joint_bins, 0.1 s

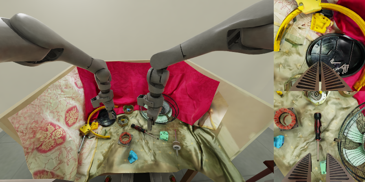R joints 42 -20 -126 -98 123 -61 -12, 285 -67 93, 0 0 -100, 86 -51 0, 44. L joints -39 21 147 -77 97 -41 32, 407 219 38, 1 0 -100, 90 43 1, 2. Base. Camera -118 25 614, 84 0 -54, -1 -100 0

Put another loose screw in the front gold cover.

128 128 128 128 128 128 128 95 125 129 128 126 128 127 129 1 128 128 128
